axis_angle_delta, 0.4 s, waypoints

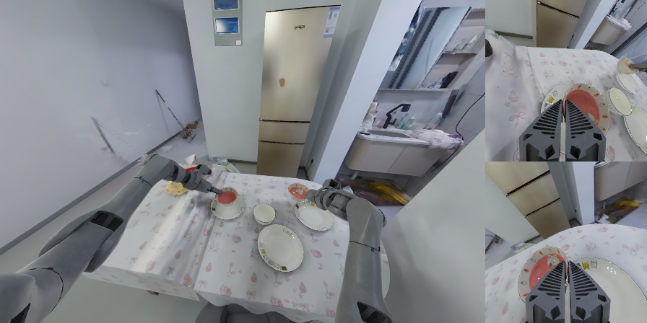R 594 -356 104, 73 -13 -67, -45 -83 -33, 7. L 624 153 96, 33 -55 -77, -52 -78 34, 6. Base. Camera 48 24 696, 84 -1 -55, -1 -100 0

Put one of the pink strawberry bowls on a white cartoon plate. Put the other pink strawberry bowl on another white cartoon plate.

right position: -8.8 -5.1 -1.1; rotation: -0.14 0.30 -0.94 6.4; gripper: 0.0
left gripper: 0.0
